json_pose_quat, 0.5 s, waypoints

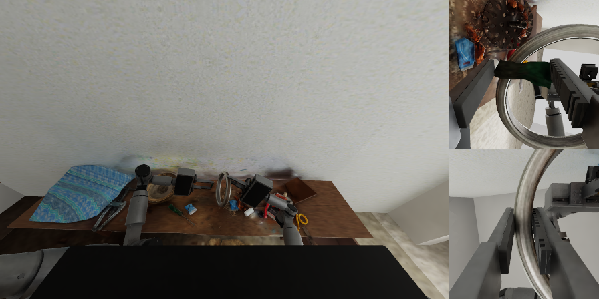R 497 -14 285, 31 90 30, -6 33 -94, 13. L 536 82 179, 12 -93 -34, 9 -33 94, 42. Base. Camera 139 1 753, 77 0 -64, 0 -100 0
{"right": {"position": [0.497, -0.014, 0.285], "rotation": [0.804, -0.573, 0.146, -0.068], "gripper": 0.013}, "left": {"position": [0.536, 0.082, 0.179], "rotation": [0.574, 0.815, 0.073, 0.024], "gripper": 0.042}, "base": [0.000, 0.000, 0.000]}

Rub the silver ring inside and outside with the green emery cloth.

{"right": {"position": [0.497, -0.015, 0.285], "gripper": 0.000}, "left": {"position": [0.555, 0.070, 0.127], "rotation": [0.568, 0.801, 0.182, -0.051], "gripper": 0.036}}
